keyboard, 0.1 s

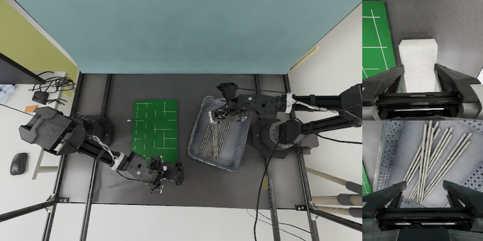R 185 684 197, -9 100 1, 99 9 14, 65. L -111 771 -39, -2 100 0, 3 0 -100, 48. Camera 809, 0 96 27, 100 0 0

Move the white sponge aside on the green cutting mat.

R> d1 f1 L> f2 x5
